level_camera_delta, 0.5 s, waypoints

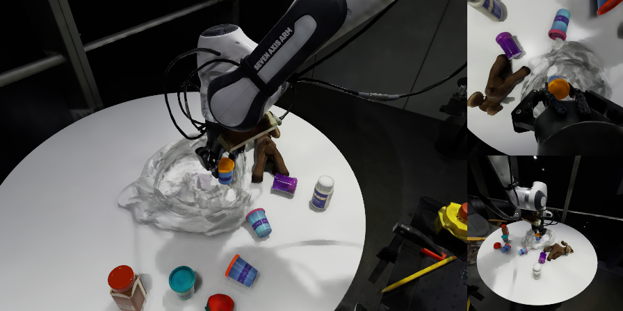R -25 521 549, 1 100 0, -78 0 -63, 50. Camera 608, 0 65 76, 100 0 0

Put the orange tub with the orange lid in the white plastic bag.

R496505504500499501460
